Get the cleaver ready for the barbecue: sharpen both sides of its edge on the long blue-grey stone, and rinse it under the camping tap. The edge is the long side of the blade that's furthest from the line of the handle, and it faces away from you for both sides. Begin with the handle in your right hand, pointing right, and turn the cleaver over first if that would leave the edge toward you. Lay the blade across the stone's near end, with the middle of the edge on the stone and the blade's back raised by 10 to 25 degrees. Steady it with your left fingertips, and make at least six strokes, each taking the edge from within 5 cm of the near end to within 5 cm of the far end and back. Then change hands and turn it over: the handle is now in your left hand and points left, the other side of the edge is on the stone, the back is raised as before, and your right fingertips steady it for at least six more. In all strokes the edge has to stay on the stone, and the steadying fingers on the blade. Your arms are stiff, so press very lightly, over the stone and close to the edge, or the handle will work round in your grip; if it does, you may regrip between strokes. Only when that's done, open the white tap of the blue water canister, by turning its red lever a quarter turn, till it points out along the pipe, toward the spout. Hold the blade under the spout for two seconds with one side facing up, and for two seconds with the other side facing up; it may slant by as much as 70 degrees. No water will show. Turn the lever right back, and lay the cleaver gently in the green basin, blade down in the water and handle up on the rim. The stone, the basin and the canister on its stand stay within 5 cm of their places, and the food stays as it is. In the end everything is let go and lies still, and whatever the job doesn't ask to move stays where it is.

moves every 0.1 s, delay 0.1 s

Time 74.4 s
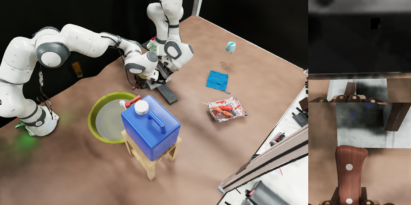C556 R473742450469593520551534421028e392622406 L499739454434574488449467580000e523590523

R488495505 L498501503
R489495504 L499501501
R489495504
R489495503
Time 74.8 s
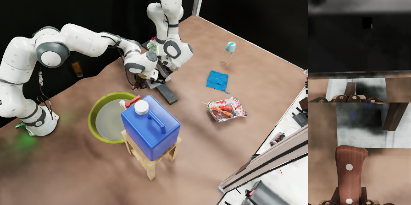C556 R472742451469593520551534421028e392622406 L499738455434574488449468580000e523590524

R489495503
R490496501
R492498499
R495500498 L502501500
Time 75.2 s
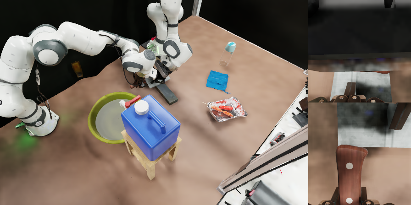C556 R471740452471593521550533420028e390619406 L498738455434574488450469581000e523590524

R497502497 L502501500
R499503498 L502502500
R500504498 L501502501
R500504498
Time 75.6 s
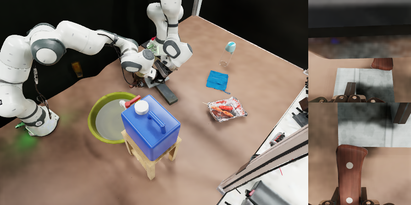C556 R470740452471593521549534420028e389618406 L498738454434574488450469581000e523589524

R500504498
R500504498
R500504498
R500504498
R500504498
R501503498
R501502499
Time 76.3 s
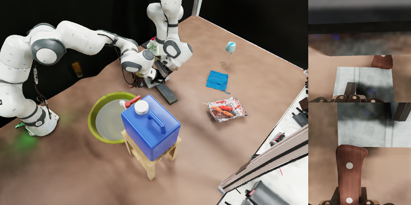C556 R469740452471593521549534420028e389618406 L498738455434574488450469580000e523590524

R502502499
R502501499
R502500499
R503500500
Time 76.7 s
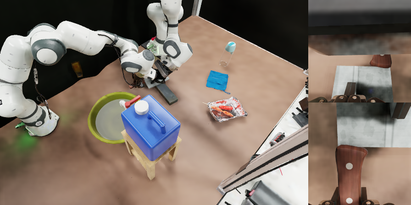C556 R469741452471593521549534420028e390618406 L498739455434574488450469580000e523590524

R503499500
R503499500
R503499500
R503499500
R503499500
R503499500
R503499500
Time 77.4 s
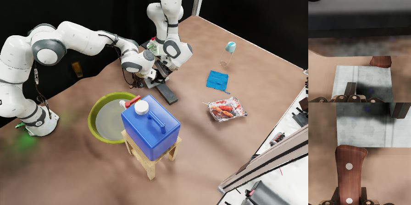C556 R469741452470593521549534420028e390619406 L498739455434574488450469580000e523590524

R503500500
R503500500
R503500499501499499490 L500501498
R504500498 L501502498
R506500494 L502502495
R508500492 L504502493
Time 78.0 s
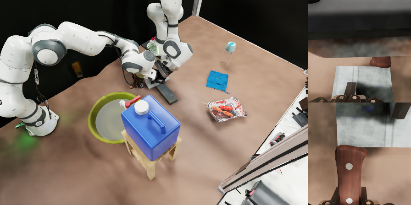C556 R469741451470593521549534420028e390619406 L499739454434574487449469580000e523590524

R511500487 L507502489
R514499483 L509502486
R516499479 L512502482
R517498477 L514502480
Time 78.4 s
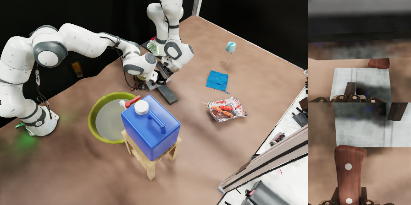C556 R472741447470593522549535420028e392620404 L500739451434574487449470581000e524591522

R518498476 L515502479
R517498476 L516502478
R517498476 L516503478
R517499477 L516503478
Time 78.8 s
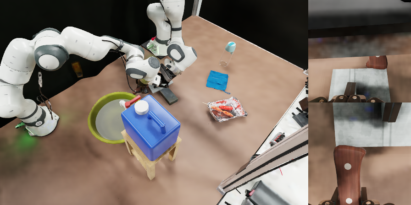C556 R477741440470593523549536420028e394621401 L504739444434574486450471582001e525592518

R516499477 L516503478
R516499477 L516503478
R517499476498498499490 L517503478
R500500500500500500490 L500500500500500500500
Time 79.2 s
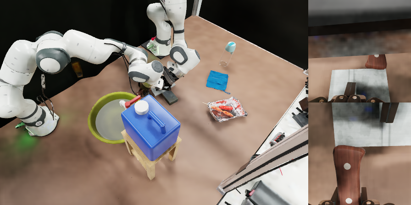C556 R480741434470592524549536421029e396623399 L508738439434574486450471582001e525594515

R500500500 L500500500
R496500505 L497500506
R496499505 L497500506
R496499505 L497500506
R486498525e492493510 L497500506
R465497560499502501490e481484522 L497500506
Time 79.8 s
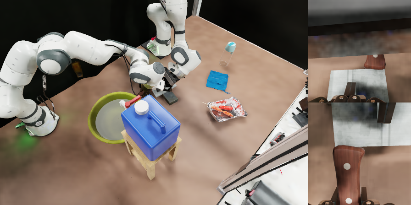C556 R482742432470592524549536421029e397624399 L509738437434574486450471582001e526595514

R453496578498503501490e475479528 L497500505
R456496568e476479525 L498498503
R465495544 L500495498
R478494517 L501494495
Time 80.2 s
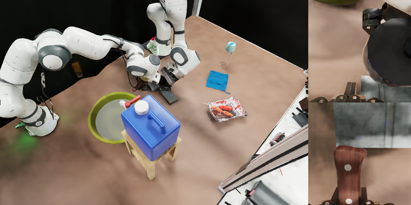C556 R474742449468592522547536419028e394623404 L508740440434574488451469582001e526595514

R486493501 L501494495
R490493497 L501494495
R489494498 L501494495
R487497500 L501495496
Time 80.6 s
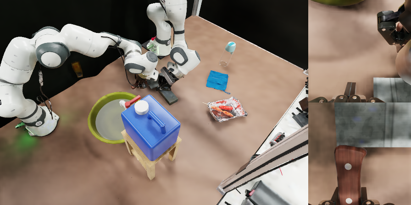C556 R473741452470593523547535419028e392621406 L508739439434574487451470582001e526595514

R486502501 L501497498
R488506502
R492507502
R496506502 L501502501
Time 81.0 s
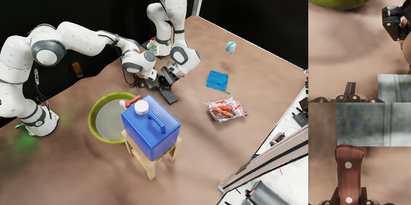C556 R471739451471593524546535418028e390618405 L508738438434574486450471582001e526594515

R498505501
R500504500
R501503500
R502502500 L500502501
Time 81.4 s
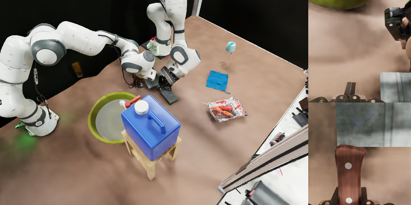C556 R469740452470593523546535419028e390618405 L508738438434574486450471582001e526594515

R502502500
R502502500 L500502501
R502502500
R502502500
R502502500
R503502500
R503501500
R503500500
R503499499
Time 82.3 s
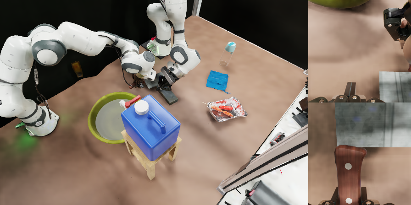C556 R469741452469592523546535419028e390619405 L508738439434574486450471582001e526594515

R503499499
R503498499
R502498499
R502498499
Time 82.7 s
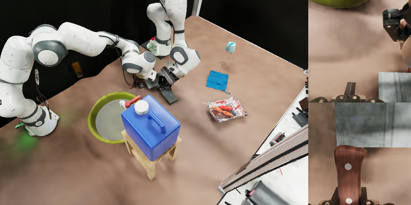C556 R469741452469592523546536419028e391619406 L508738439434574486450471582001e526594515

R501498500
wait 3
L488499514e497495509
L468500543502500500500e493487525
L459501560e491482534
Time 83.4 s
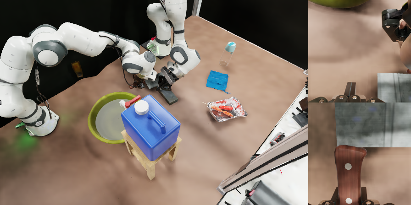C556 R470741452469592523546536419028e391619405 L507739440434574486450470581001e525594515

L466498553e493483533
L481492537
L493491524e501489522
L496492522
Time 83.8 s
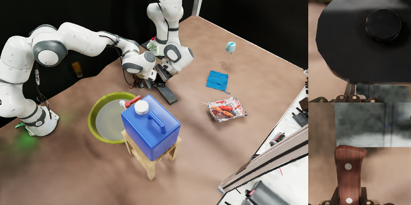C556 R470741452469592523546536419028e391619405 L499740448434574488449468580000e523592518

L497493519
L497494514
L497495511
L498496509
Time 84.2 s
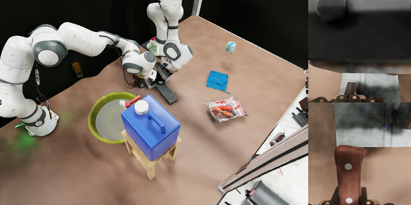C556 R470741452469592523546536419028e391619405 L498739452434574488449468580000e523591521

L499497506
L500498503
hold
L501500498
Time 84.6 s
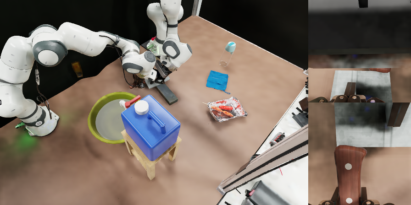C556 R470741452469592523546536419028e391619405 L497738454434574488450469581000e523590524

L501500497
L501500496
L501500496
L501500497
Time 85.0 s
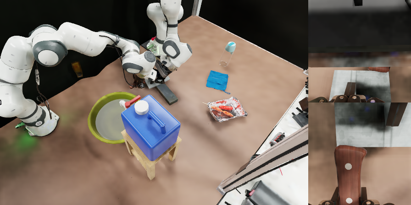C556 R470741452469592523546536419028e391619405 L497738454434574488450469581000e523590524

L501500497
L500500497
L500500497
L499500497
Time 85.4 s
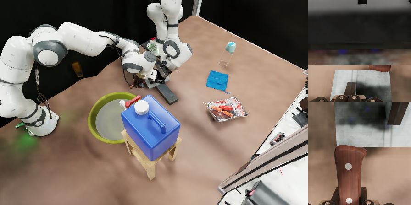C556 R470741452469592523546536419028e391619405 L498738454434574487450469581000e523590524

L499501498
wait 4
R500500498500498499490 L502502501
R501499497500497499490 L504503502
R503500493500497499490 L506502499
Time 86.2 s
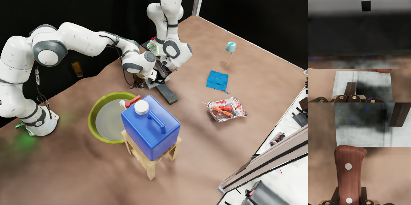C556 R470741452469592523546535419028e391619405 L498738454434574487450470581000e523590524

R506500490 L507502495
R509500485 L510501490
R512500481 L511501486
R515501478 L514501482
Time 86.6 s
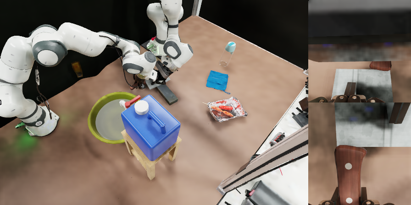C556 R471741449470593522548534419028e391619405 L499739452434574486449470581000e524590523

R517501475 L516501481
R518501475 L517501480
R517502476 L517502480503501501500
R517503477 L517503480503501501500
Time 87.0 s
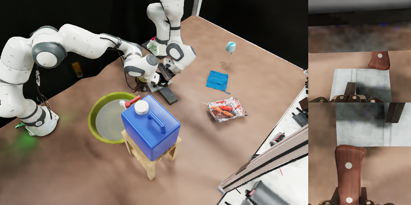C556 R475740442472593522548534419028e392619403 L503738445434574485449471581000e525592519

R518505478 L517503480504501500500
R518506478 L517504481504501500500
R519507478 L517504481504501500500
R519507478 L517504480503501500500
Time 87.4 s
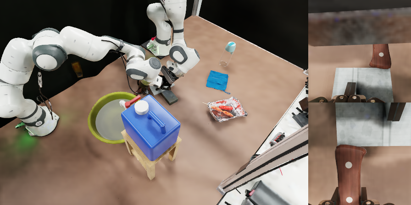C556 R479739435472593522549534419028e394620400 L508738438434574485449471581000e526594515

R519508477 L517504480503501500500
R520508477 L517504480504501500500
R520508477 L517504481504501500500
R519508477 L517504481504501500500
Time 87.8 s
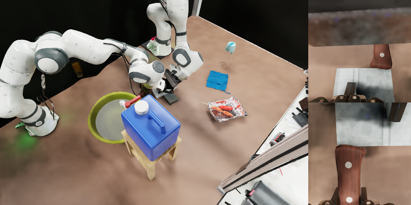C556 R484739428472593522549534419028e396623398 L512738431434573484449471581000e527597511

R519508478 L517504482504501500500
R516507483 L514504486504502500500
R513507487 L512504489504502500500
R508506494 L508505496504502499500
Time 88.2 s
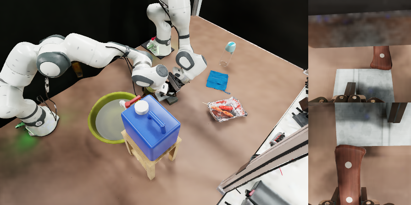C556 R487739422471593522548534419028e398625396 L516738425434573484449471581000e528599508

R504506499 L505505501503501499500
R501506504 L502505506503501499500
R499505506 L501505509504501499500
R497504510 L499505513504501499500
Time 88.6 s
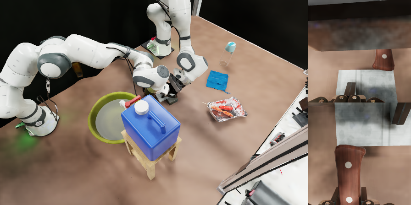C556 R488739421471593522549534420028e399626395 L516738423434573485449471581000e528600506

R494504515 L497505516504501499500
R491503519 L494504520503501499500
R489503522 L492503524503501499500
R487502523 L489502528503501499500
R486501524 L487501530
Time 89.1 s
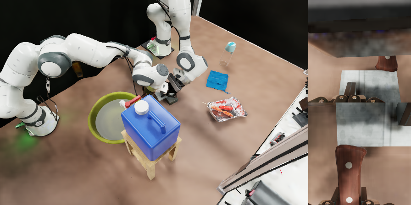C556 R487740425470593521549534420028e399626397 L516739426433573486450470581000e528600507

R485501525 L485500531
R484500525 L485500531
R484499525 L484499532
R483498525502502500490 L484499532
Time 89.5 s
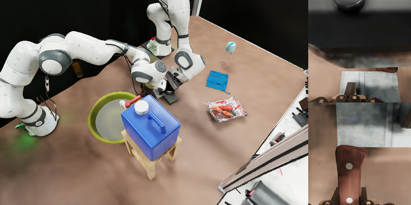C556 R484740430469593520550534420028e397625399 L512739431432573487450468580000e527598509

R483497525502502500490 L485499532
R483497525503503500490 L485499532
R483497525503503500490 L485499532
R483497525503503500490 L485499532
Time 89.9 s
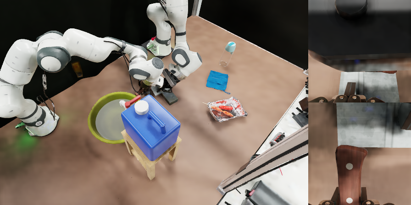C556 R480741436470593520551533421028e395624401 L508739437432573487450468580000e526596512

R483497526503503501490 L485499532
R483497527503503501490 L485499532
R483497527503503501490 L486499532
R484497526503503500490 L487499532
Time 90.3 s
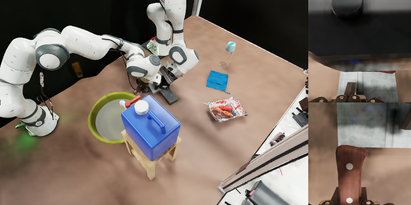C556 R476741441469593519551533421028e394622403 L505739442432573487450468580000e525594515

R487497521503503500490 L490499527
R488497519503503500490 L491499525
R489497518503504501490 L491499522
R489498517503504501490 L492499521
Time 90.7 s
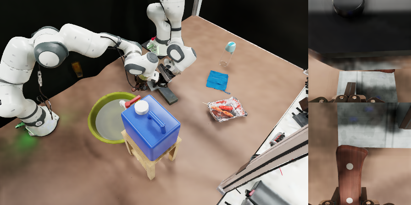C556 R474741446470593519551533421028e392621405 L502739447432573487450468580000e525592518

R490498516503504501490 L492499520
R490499515503503501490 L493499520
R490499515503503501490 L493498520
R490499516503503501490 L493498520
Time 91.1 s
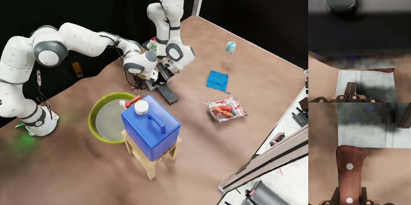C556 R472741448470593519551533421028e391620406 L500739450433573487450468580000e524591520

R492499514503503501490 L494498518
R493499512503503501490 L495498515
R494499510503504501490 L496498512
R495499509503504501490 L497498510
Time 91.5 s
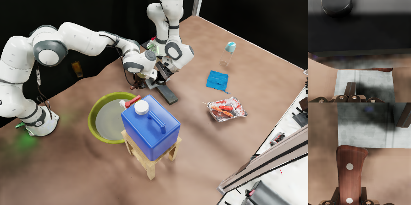C556 R471741450470593519551533421028e391620406 L499739452433573487450468580000e524591521

R495499508503504501490 L497498510
R496499506503503501490 L498498509
R497499504 L499498507
R498499501 L500499504
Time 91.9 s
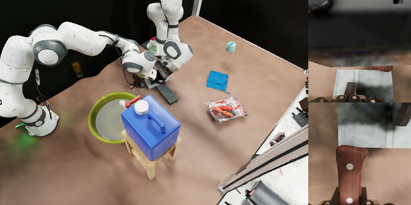C556 R470741452470593522549535420028e390619406 L498739454434574488450469581000e524590523

hold
L502500499
L502500498
L502500498
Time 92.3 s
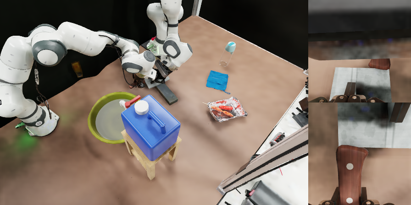C556 R470740452470592523548536420028e390619405 L498738455434574488450469581000e523589524

L501500498
L501500498
L500500498
L500500498
L499500498
L499500498
R501501498499498499490 L500501497
R502501497498496498490 L501502497
R505501492498496498490 L503502494
R507501488498496498490 L505503491
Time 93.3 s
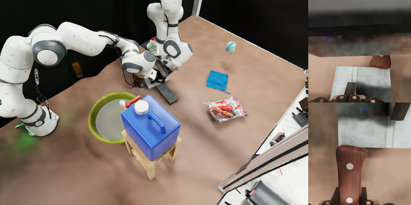C556 R470740452470592523548536420028e390619405 L499738455434574487450469581000e524589524

R511501482498497498490 L508503486
R515502478498497498490 L510504483
R518502473498497498490 L513504480
R520502471498497498490 L514504478
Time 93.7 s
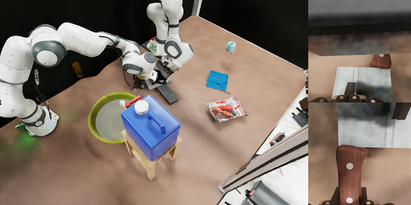C556 R471740448470593523549535420028e391619404 L501738451435574486449471581000e524590523

R521502472498497499490 L515504476
R521502473498496499490 L516504476503500502500
R521502475498496500490 L516505476503500502500
R521503476498496500490 L517505476503500502500
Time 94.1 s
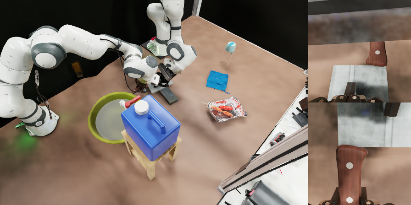C556 R476740440472593523548535420028e392619401 L504738445435575485450472582000e524592520

R522504476498496500490 L517505476504500502500
R522505476498496500490 L516505476504500502500
R522505476498495501490 L516505475504499502500
R522505475497495501490 L516505476504499502500
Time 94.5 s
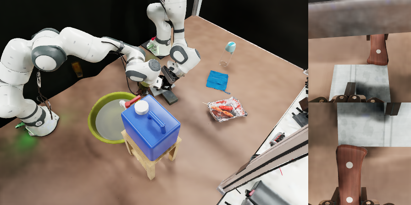C556 R480740434473593524549535420028e394620399 L509738438435574485450472582000e525594515

R522505475497496501490 L517505476504499502500
R523506475497496501490 L517505476504500502500
R522506476497496501490 L517505477504500502500
R521506476497496501490 L516506478504500501500
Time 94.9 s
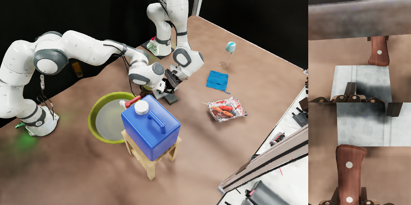C556 R484739427472593524549535420028e396622396 L513738431435574485450472582000e526596511

R518506481497496501490 L514506482504500501500
R516506485498496501490 L511506485504500502500
R511505492498495501490 L507506492504500502500
R507504497497495501490 L505506497504500502500
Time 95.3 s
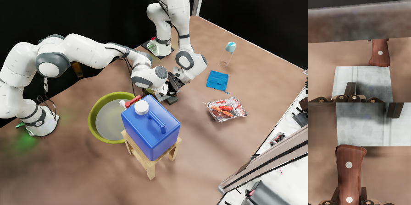C556 R487739422472593524548535420028e398624394 L516738425435575485450472582000e527599508

R504504502497496501490 L502506502504500502500
R502503505497496501490 L500505505503499502500
R499503509497496501490 L499505508503499502500
R496502513497496501490 L497505511503499502500
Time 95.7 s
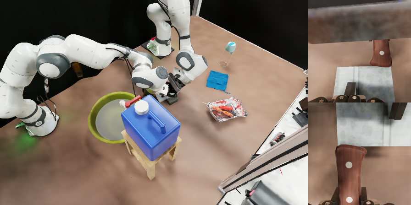C556 R488739422472593524549535420028e399625394 L517738425435575486450472582000e527600507

R494502517497496501490 L494504515503499502500
R492501518497497501490 L491503518503499502500
R490501520497497501490 L488502522503499502500
R488500521497498500490 L486500524
